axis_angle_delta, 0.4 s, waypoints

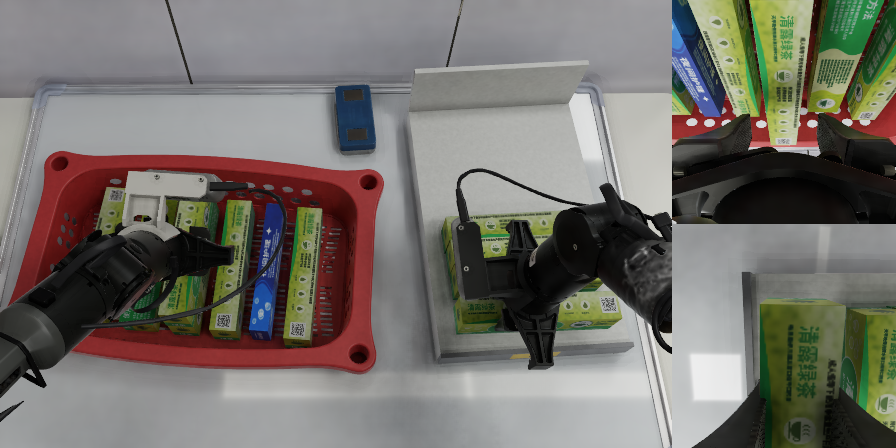R 245 -202 117, 1 16 -99, 100 1 1, 26. L 340 183 134, 52 -6 -85, 10 99 0, 54. Camera 7 0 868, 43 -1 -90, -3 -100 0

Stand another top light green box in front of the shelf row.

right position: -0.3 -0.3 -1.0; rotation: -0.42 0.80 0.44 1.9; gripper: 0.9
left position: 0.0 0.0 0.0; gripper: 5.5
